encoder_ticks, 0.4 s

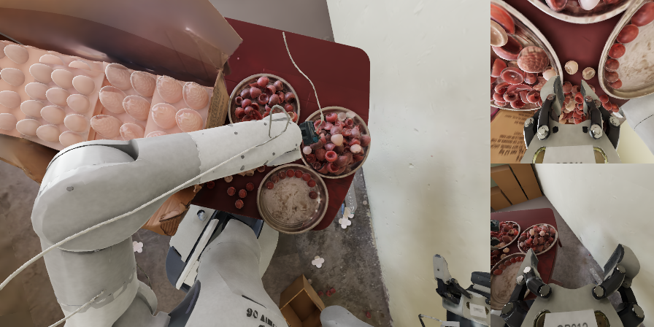R joints -80 -58 121 -130 -35 -8 79, 456 -350 297, 92 25 -29, 25 -97 -2, 126. L joints 159 69 -135 -84 -35 -3 -48, 469 122 69, 5 -15 -99, -67 -74 8, 32. Camera 389 200 704, -3 -2 -100, 53 -85 0
1142,1393,3421,569,1653,1961,2952,126,3856,2828,517,1091,1653,2017,1501,32

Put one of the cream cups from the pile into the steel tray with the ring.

1142,1393,3421,569,1653,1961,2952,126,3852,2849,549,1097,1617,2014,1532,32
